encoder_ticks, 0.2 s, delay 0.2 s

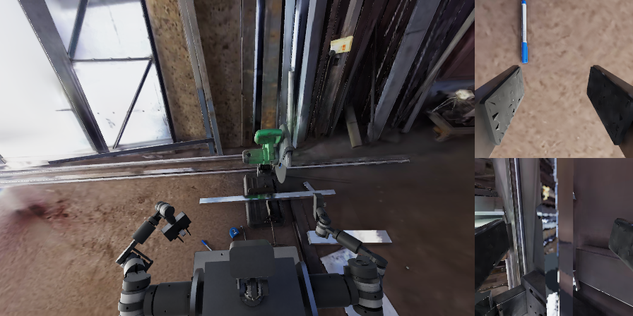R joints 122 -51 25 77 -4 -48 -15, 545 -512 171, 73 -21 -65, -67 1 -75, 81. L joints -114 -59 129 -92 -60 97 99, 340 371 175, -26 -25 -93, -71 70 0, 49. Camera -47 22 1396, 64 0 -77, -4 -100 -3
3442,1468,2334,2928,2000,1506,1873,81,747,1375,3521,999,1369,3149,3170,49

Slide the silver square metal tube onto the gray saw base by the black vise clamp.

done
